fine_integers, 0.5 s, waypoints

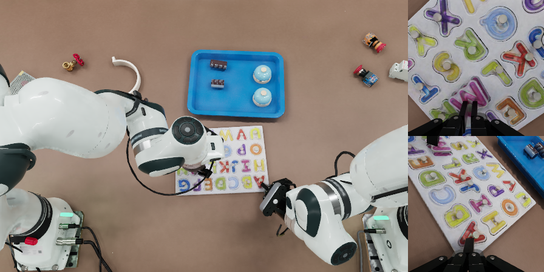R 107 -140 22, 59 35 -73, 77 -53 37, 0. L 158 85 27, 0 0 -100, -58 -81 -1, 9. Camera -110 23 1043, 35 3 -93, 1 -100 -3
10733,-13983,2171,24766,15253,11577,27,15838,8492,2735,-29866,9608,-61,888

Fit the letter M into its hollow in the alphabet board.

10263,-14381,980,24861,15288,11447,14,16014,7890,1695,-29891,9621,-66,4
